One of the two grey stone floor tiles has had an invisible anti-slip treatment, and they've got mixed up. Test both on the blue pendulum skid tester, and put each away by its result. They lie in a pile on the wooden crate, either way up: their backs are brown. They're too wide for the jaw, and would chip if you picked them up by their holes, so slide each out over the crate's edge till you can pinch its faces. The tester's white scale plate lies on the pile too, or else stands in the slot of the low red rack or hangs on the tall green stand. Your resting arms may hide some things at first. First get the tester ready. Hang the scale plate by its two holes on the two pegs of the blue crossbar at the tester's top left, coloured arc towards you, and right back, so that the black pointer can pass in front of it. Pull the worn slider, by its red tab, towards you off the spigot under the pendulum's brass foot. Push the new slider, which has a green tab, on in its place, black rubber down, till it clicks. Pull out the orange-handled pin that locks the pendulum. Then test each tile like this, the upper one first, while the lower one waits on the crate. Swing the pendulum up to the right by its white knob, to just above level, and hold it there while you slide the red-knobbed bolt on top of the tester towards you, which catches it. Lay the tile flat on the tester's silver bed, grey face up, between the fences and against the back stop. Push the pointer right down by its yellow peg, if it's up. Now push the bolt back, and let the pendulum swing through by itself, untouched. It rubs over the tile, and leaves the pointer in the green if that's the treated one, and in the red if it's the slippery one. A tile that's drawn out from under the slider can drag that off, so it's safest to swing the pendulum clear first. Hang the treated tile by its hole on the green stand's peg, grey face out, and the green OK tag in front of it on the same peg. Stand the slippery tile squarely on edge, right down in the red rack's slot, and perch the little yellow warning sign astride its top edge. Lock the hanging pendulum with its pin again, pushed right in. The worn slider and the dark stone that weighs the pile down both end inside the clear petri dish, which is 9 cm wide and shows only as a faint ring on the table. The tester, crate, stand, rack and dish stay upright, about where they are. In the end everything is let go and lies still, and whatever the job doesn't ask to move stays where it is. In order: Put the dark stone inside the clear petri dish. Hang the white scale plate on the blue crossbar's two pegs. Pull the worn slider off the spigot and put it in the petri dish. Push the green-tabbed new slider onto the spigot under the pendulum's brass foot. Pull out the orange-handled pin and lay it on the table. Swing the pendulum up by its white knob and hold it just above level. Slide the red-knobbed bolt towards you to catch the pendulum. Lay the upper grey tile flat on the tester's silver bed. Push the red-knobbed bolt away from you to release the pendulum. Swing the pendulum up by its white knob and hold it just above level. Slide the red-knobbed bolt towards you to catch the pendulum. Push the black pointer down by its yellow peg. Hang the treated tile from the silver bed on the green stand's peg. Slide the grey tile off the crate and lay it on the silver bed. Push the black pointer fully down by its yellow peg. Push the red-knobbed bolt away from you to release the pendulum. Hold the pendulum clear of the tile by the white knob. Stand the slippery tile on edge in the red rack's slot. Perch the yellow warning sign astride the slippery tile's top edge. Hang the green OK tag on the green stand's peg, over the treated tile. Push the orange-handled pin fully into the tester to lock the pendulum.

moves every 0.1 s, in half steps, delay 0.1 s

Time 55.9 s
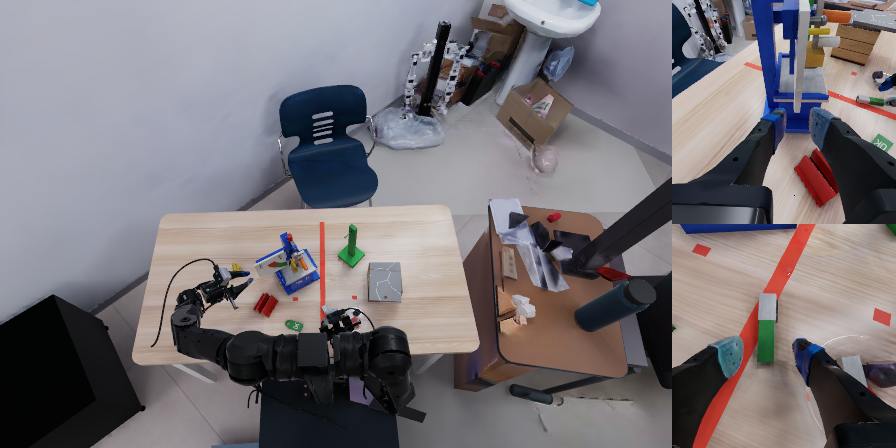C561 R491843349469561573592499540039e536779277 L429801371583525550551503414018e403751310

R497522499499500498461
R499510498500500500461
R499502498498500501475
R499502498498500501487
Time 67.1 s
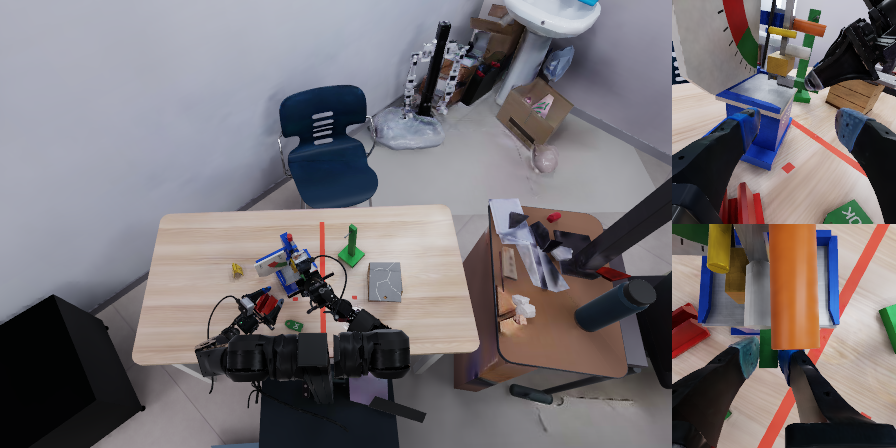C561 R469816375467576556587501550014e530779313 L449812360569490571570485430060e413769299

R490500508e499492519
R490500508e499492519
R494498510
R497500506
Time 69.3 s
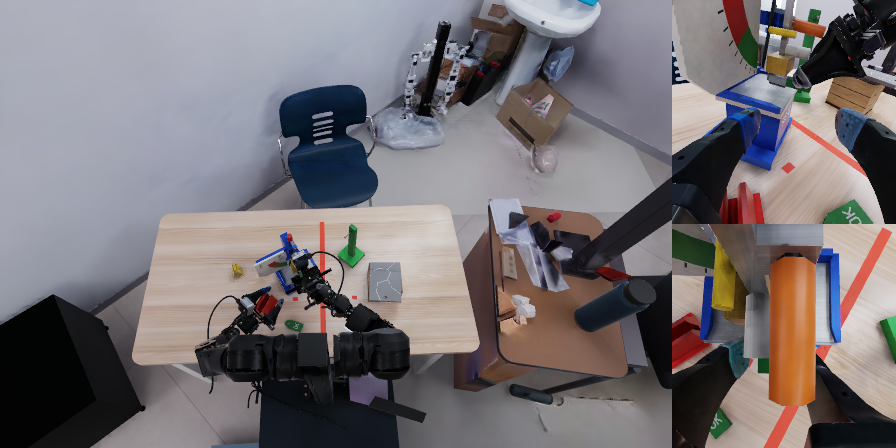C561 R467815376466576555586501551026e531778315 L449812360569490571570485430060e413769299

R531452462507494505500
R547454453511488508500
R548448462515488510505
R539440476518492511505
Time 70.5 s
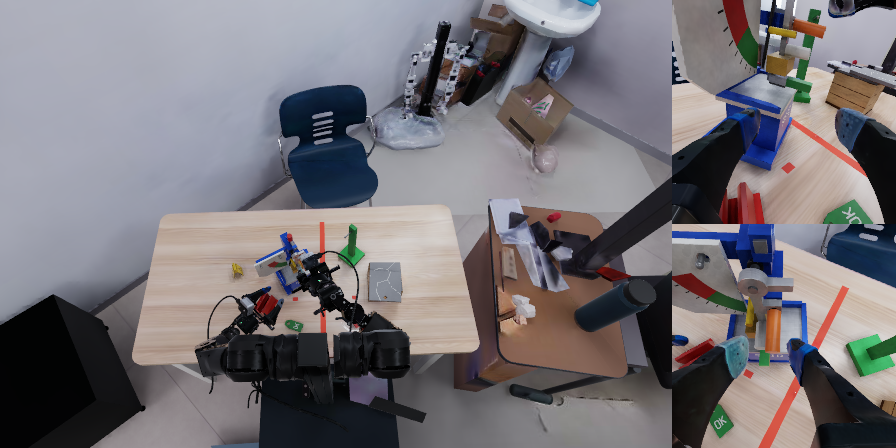C561 R472793375459558570586500551030e538779310 L449812360569490571570485430060e413769299

R502504499
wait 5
R498510508
R492520518
R488526523497500499500
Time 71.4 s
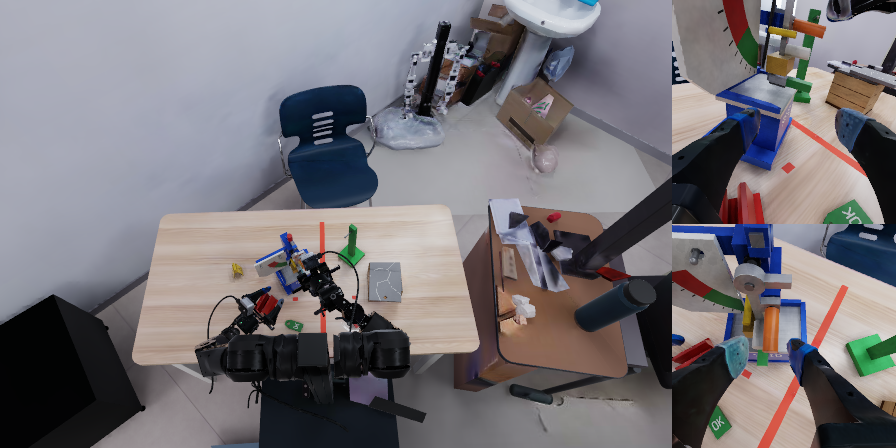C561 R473797376460559570586499550030e537779310 L449812360569490571570485430060e413769299

R484524525
R487508518500500500470
R493498508500500500470
R495492503501500502482
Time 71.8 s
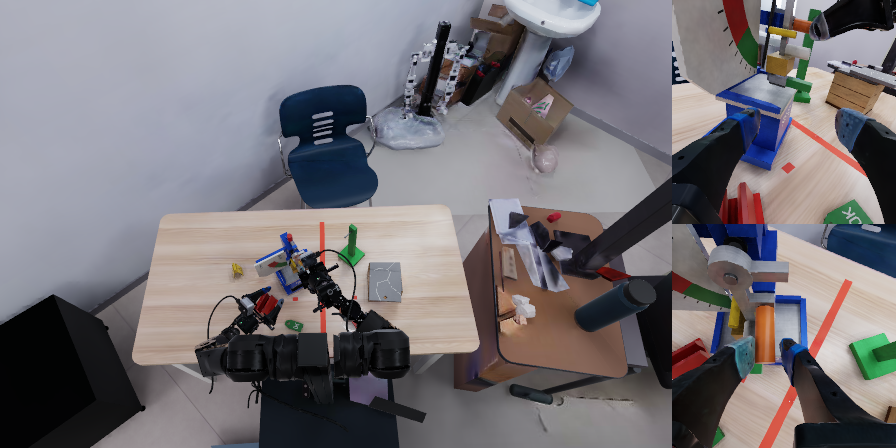C561 R471800379460560569586499550013e535779311 L449812360569490571570485430060e413769299

R496492505503500501488
R495492503503500501488
R495492503501500502488
R502492492
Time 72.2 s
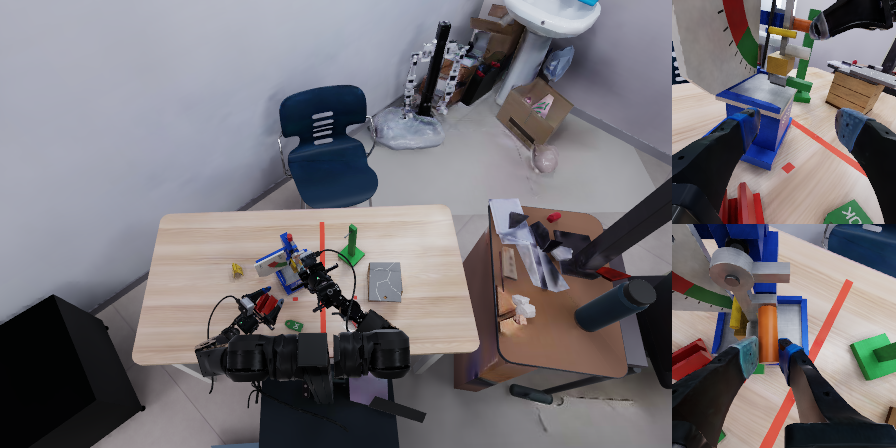C561 R471800379460560569586499550013e536779311 L449812360569490571570485430060e413769299

R510494481
R514494472
R516498471
R516498471
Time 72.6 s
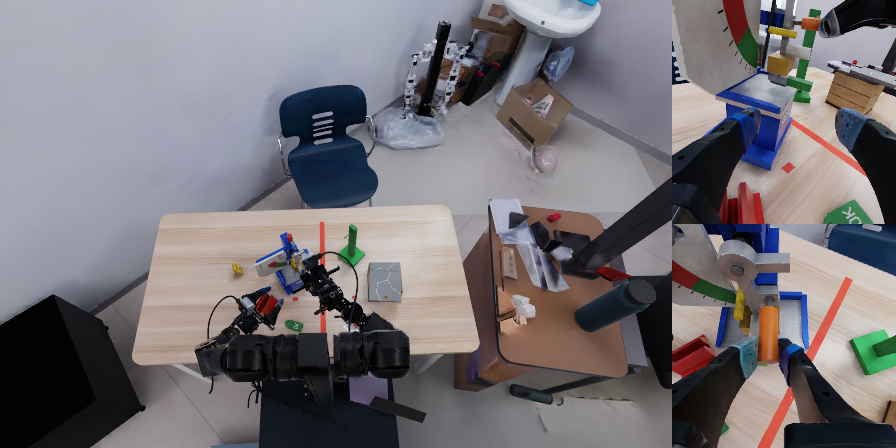C561 R473799375460560569586500550013e538779309 L449812360569490571570485430060e413769299

R516500468
R511500478e506504474
R506504490e499504482
R503506496
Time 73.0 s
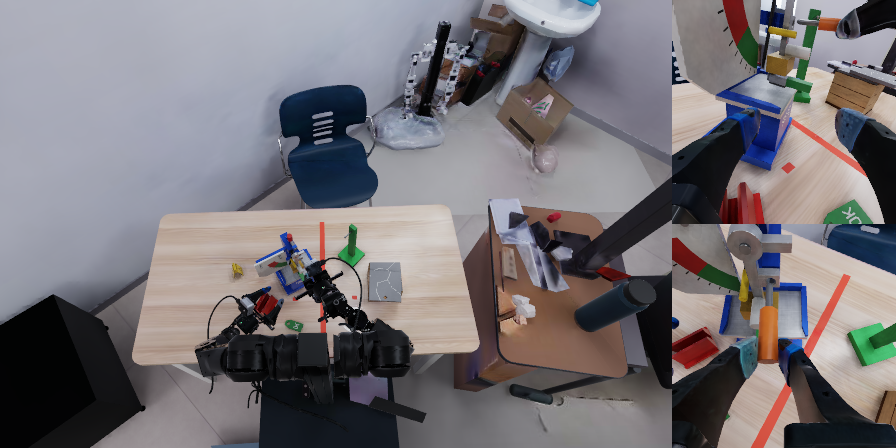C561 R476799372460559570586499550013e540780305 L449812360569490571570485430060e413769299

R501502497
R500504496
R500504496
R501504497
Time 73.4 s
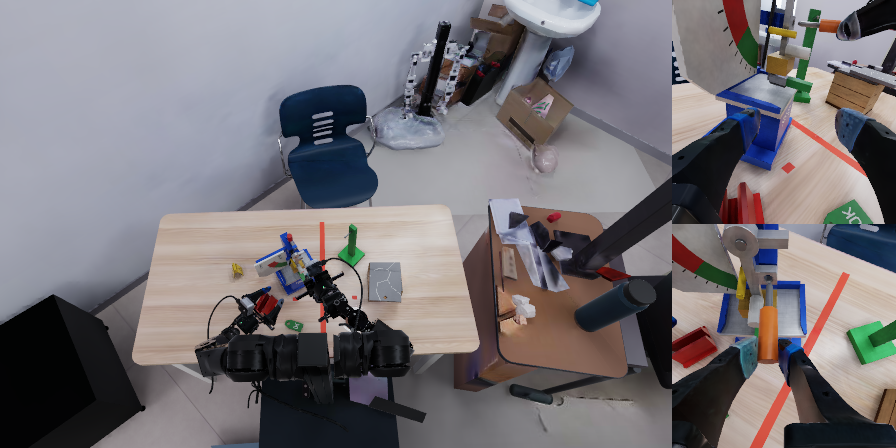C561 R476799372460559570586499550013e540780305 L449812360569490571570485430060e413769299

hold
hold
R519514496498498497490
R538528495494494494490
R554556490491494491490
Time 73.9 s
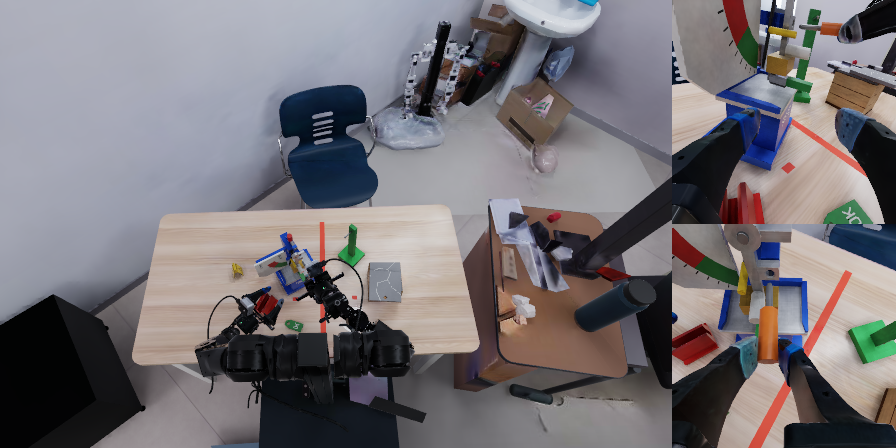C561 R478802371459561567585499553013e542779303 L449812360569490571570485430060e413769299

R555574488492494490490
R542598481491496491490
R531610482493500495490
R525614491496506497490
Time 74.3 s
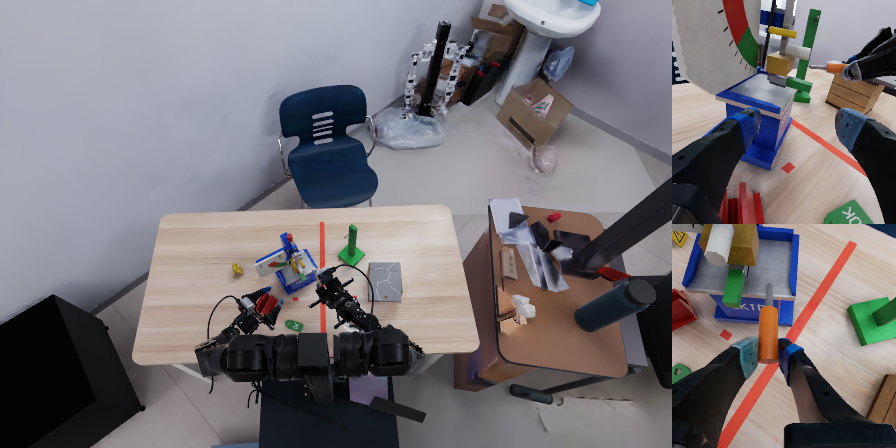C561 R485817369459564565583498555013e546779300 L449812360569490571570485430060e413769299

R522614499497508499490
R515596506499508503490
R514580508499508503490
R510562506
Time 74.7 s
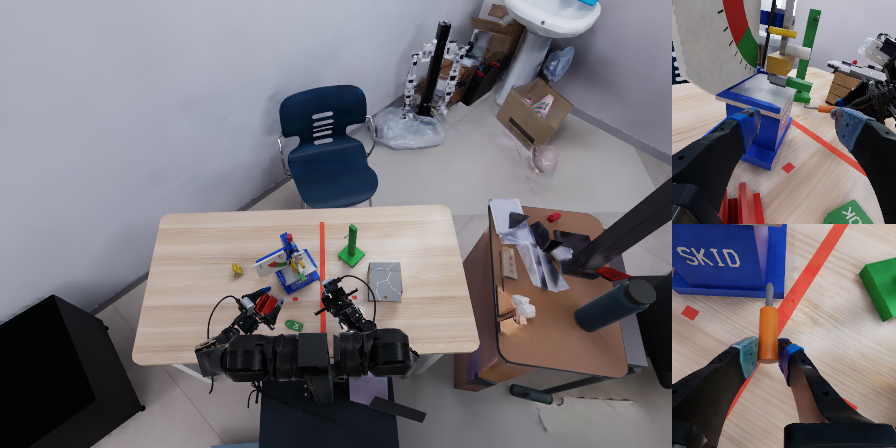C561 R489836369461564566586499551013e543780298 L449812360569490571570485430060e413769299

R506548503
R502530508
R499522507
R499510507
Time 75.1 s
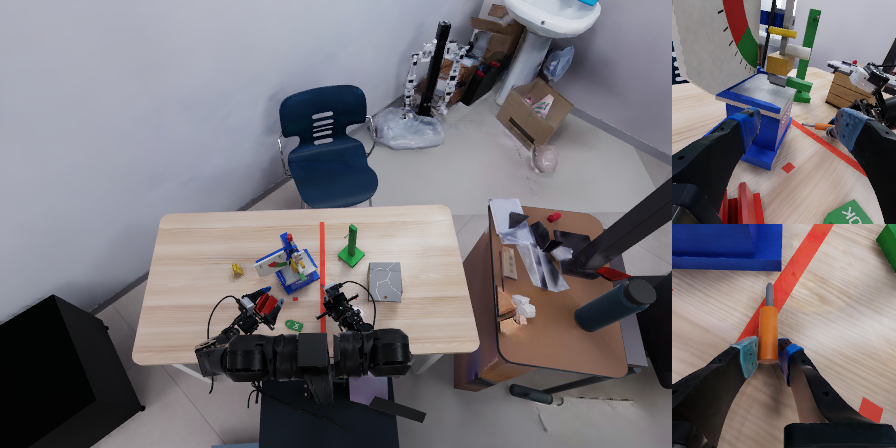C561 R490844368462565566586499551013e539781299 L449812360569490571570485430060e413769299

R499500507
R499496507
R499496507
R499496507
R499496507
R498496505
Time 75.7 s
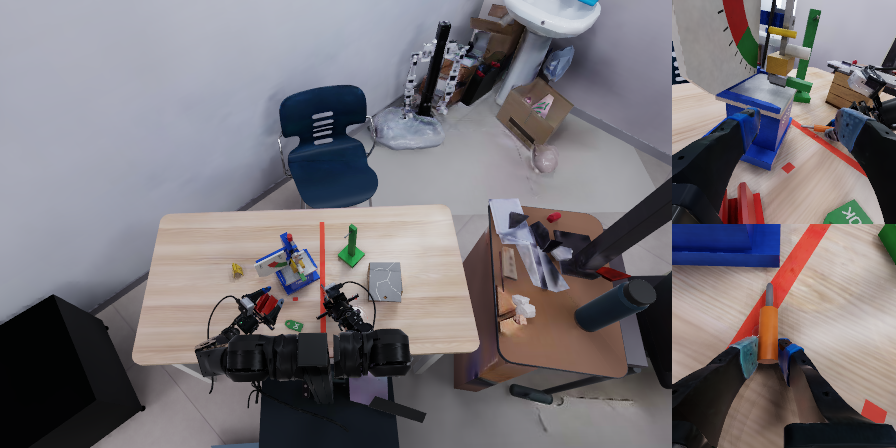C561 R490845369462565566586499550013e538781300 L449812360569490571570485430060e413769298

R499498503
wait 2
R500500500500500500514 L486482496496488505495
R498500501500500500512 L475464491491478509495
R498500501500500500510 L480436493489474513492
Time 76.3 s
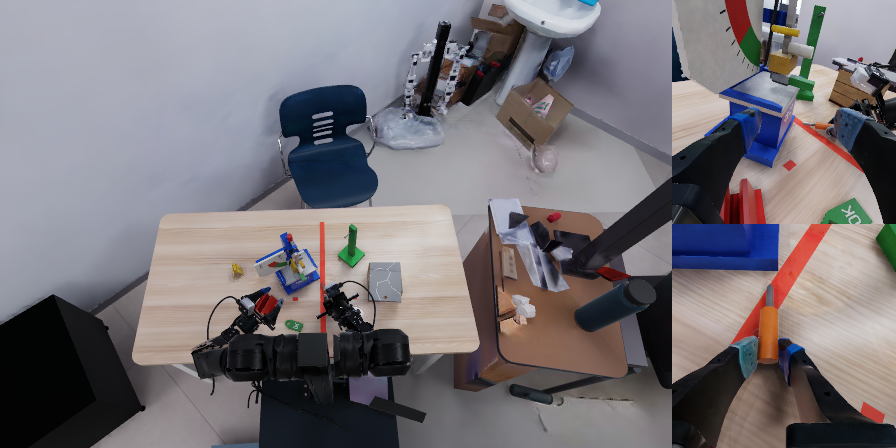C561 R490844369462564567586499550023e538781300 L446810360564496577576486436056e409764295

L499422498485476515495
L526404510483482514493
L541396521479488516495
L555394538479498516492
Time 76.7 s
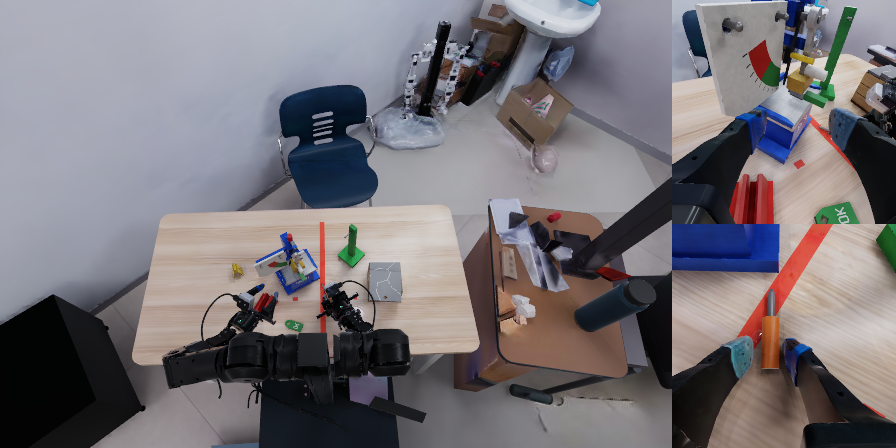C561 R489844370462564567586499550024e538781300 L449794362551519584586490450046e398749291

L559400547480508518494
R507478492 L548408569484514520493
R513454482 L537418582487520521500
R504444482506500503500 L519434595488524520500
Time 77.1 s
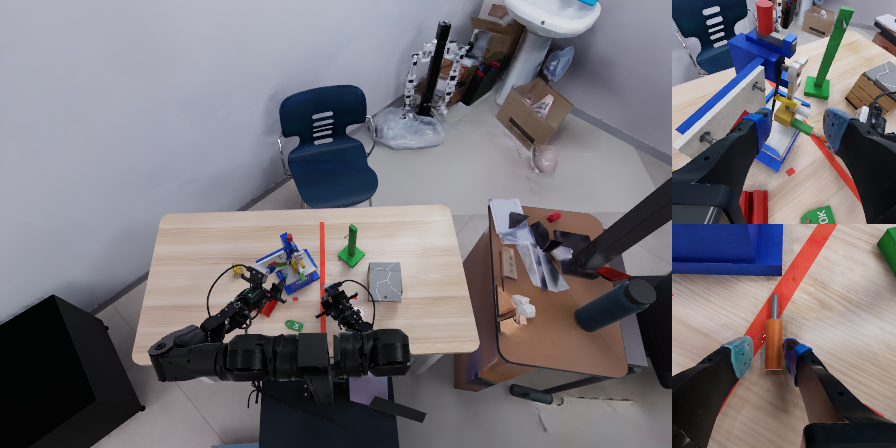C561 R489839369461564567586499551024e540781298 L457781373554537575582494444039e397744296

R496450481507500505500 L506450602488526520500e533556576
R473440492521500513500 L489470591494520517500e535544575
R459428500536500519500 L485478575497516511500
R451418495540500523507 L487492542498508508500
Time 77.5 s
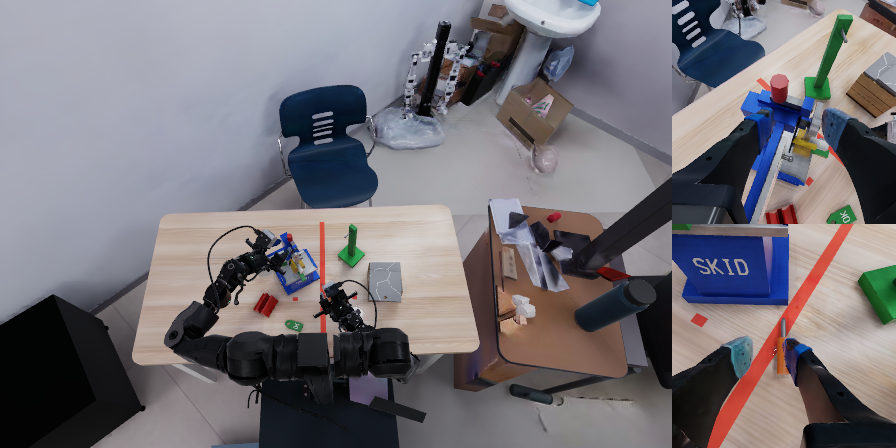C561 R486827369457549576586498550024e543780294 L457775389561549562572499430039e402751306

R451408491542500527507 L493494520
R449412499542498527506
R448422509541498528500
R449446524533500523500
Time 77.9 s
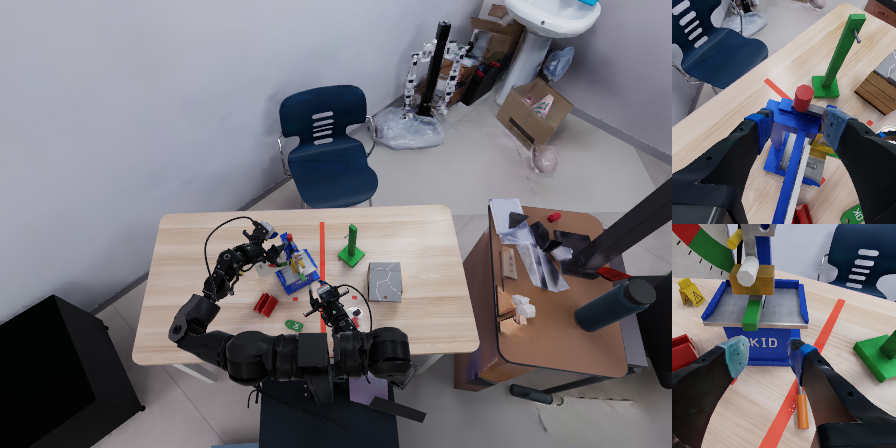C561 R476809369450515585586499551031e539781292 L456774391560549562572500430039e403752310

R453464535529500518500
R472482525517500509500
R491498509
hold
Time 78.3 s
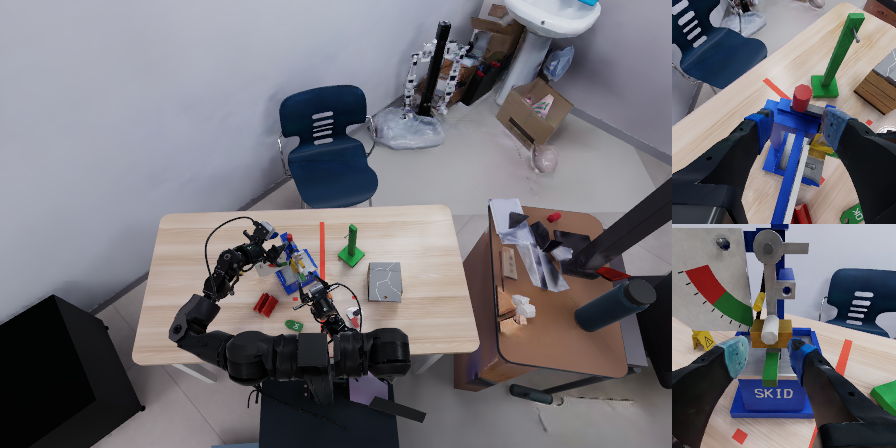C561 R470805374450500586586500550031e532782295 L456774391561550562572500430039e403752310

hold
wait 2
R494498510 L511508508
R488498523 L522514515
R482498529 L526520518
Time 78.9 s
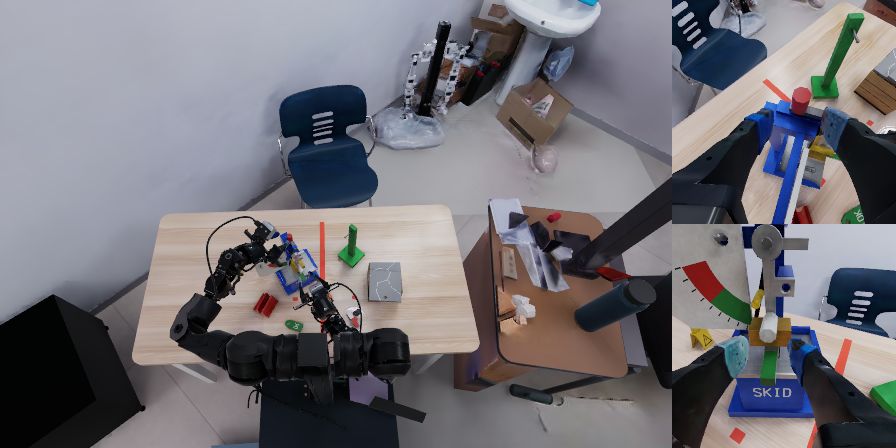C561 R468805376449500586586499551031e531782297 L460776393561550561571500429039e405753312

R480498530502500499500 L522520520501498502500
R489500518502502499478 L512512514
R495500507500502500478 L504502507
R500502500498500501487 L496498505
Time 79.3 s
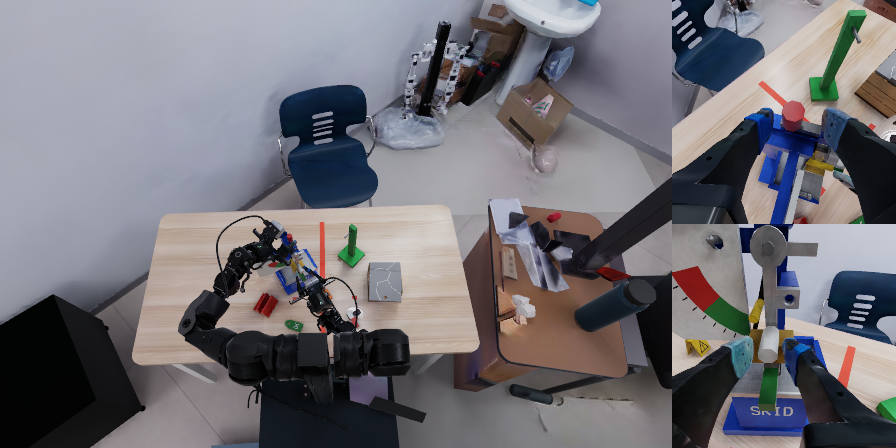C561 R466805379449500586586499551014e529782300 L462778394561550561571501429039e407755314

L495498503
L495498503
L497498502
R518496511500500500506
R535492522
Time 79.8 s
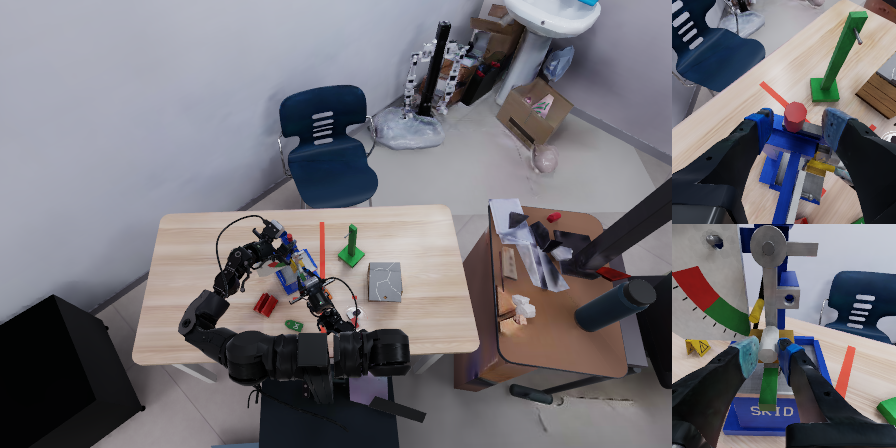C561 R466805379449500586586500551014e530782300 L462778395561550562571501429039e407755314

R546480529
R549472530e545492516
R543460528e545490516
R539452524
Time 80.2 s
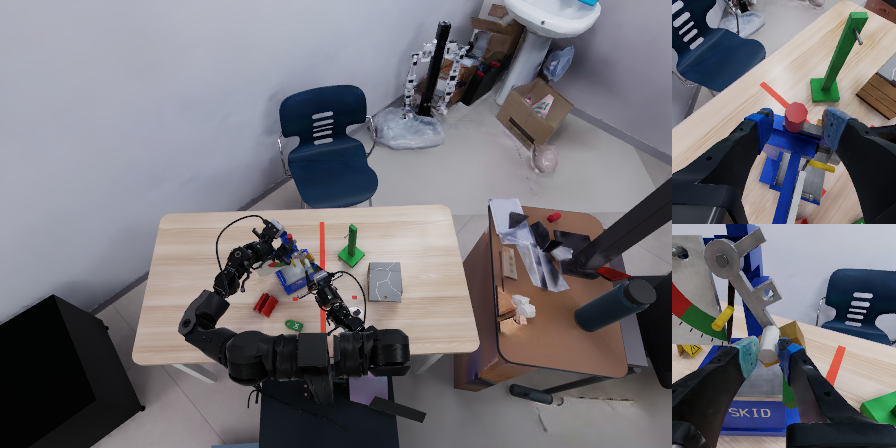C561 R475801384449501586586500551014e536781302 L462778395561550562571501430039e407755314

R530442520
R526432518
R515428510505502502500
R506426506508502502500
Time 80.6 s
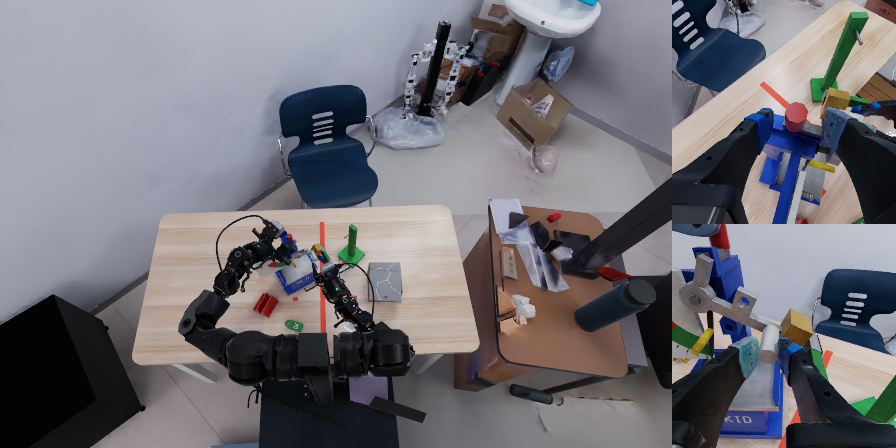C561 R480793386449505586586500551014e541780303 L462778395561550562571501430039e407755314

R499446503509500504500 L500500500500500500472
R498464501509498504500 L500500500500500500472
R498478501506498503500 L500500500500500500484
R497478502506498503500 L500500500500500500494
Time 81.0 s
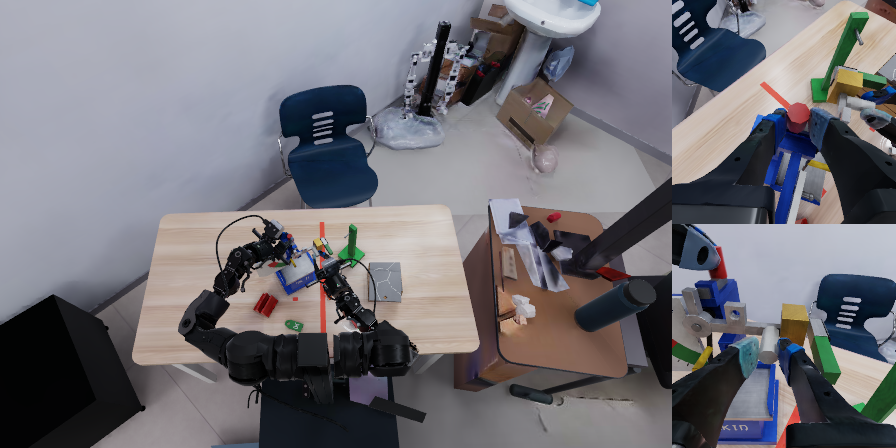C561 R480789387450504587587500550014e543779303 L462778395561550562571501430017e407755314

R497480502506500503500 L500500500500500500494
R497480502506500503500 L500500500500500500494
R498482501506500503500 L505500493500500500504
R501486502 L508500486
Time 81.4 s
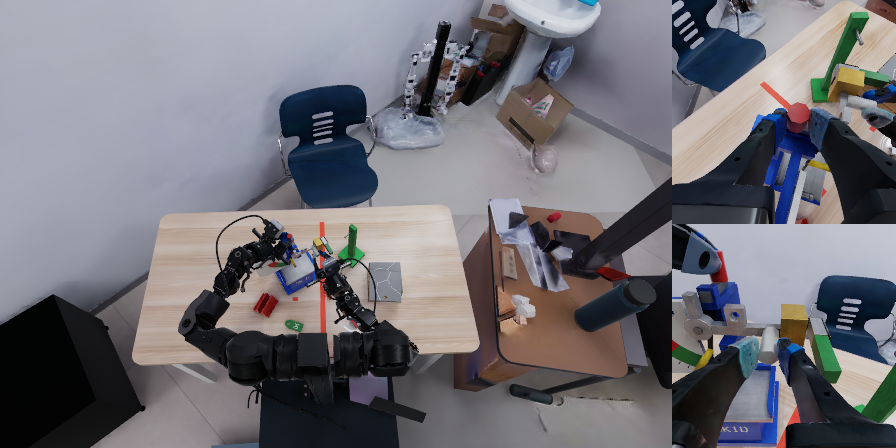C561 R480788387450502587587500550014e543779303 L462778394560550562571501430017e407755313

R498492501 L511500482
R498496501 L512500480
L507500487
L503500494
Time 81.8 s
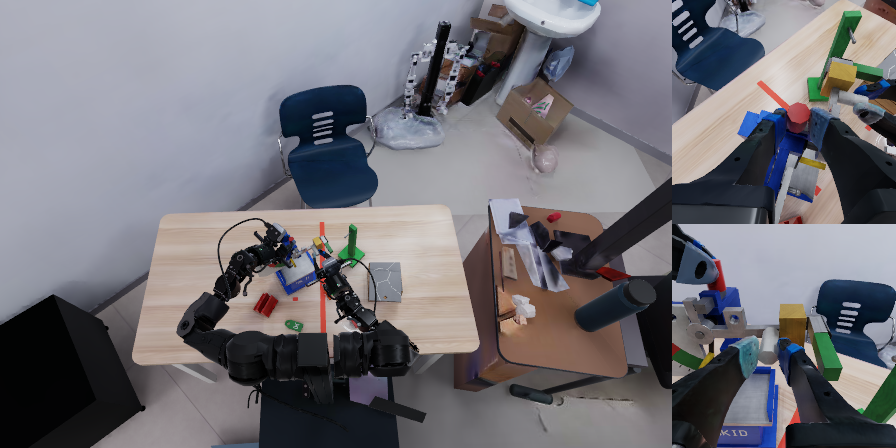C561 R480787387450501586586499550014e543779303 L464778392560550562571501430017e406755312

hold
hold
R500502500
R500506500
R501510502 L502502499500502500514
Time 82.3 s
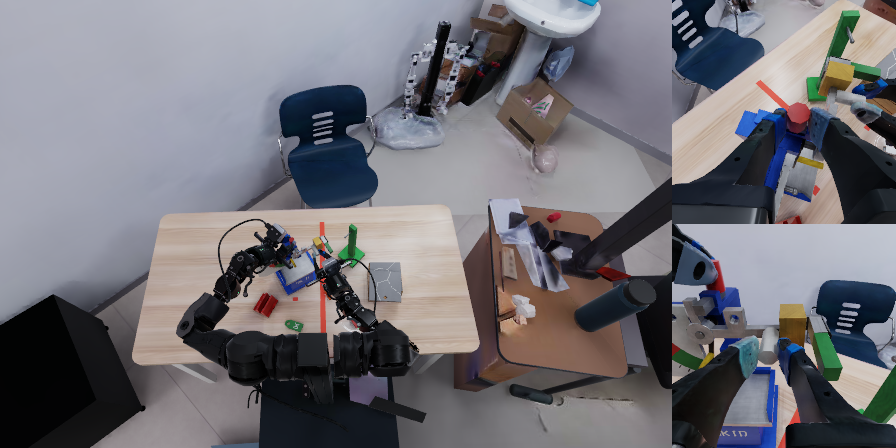C561 R480787387450501587587499550014e543779303 L464778392560550562571501430017e406755312

R501512502 L500502500500502500512
R501508502497500499514 L498500501500500500508
R501508502497500499513
R502516499495500498509
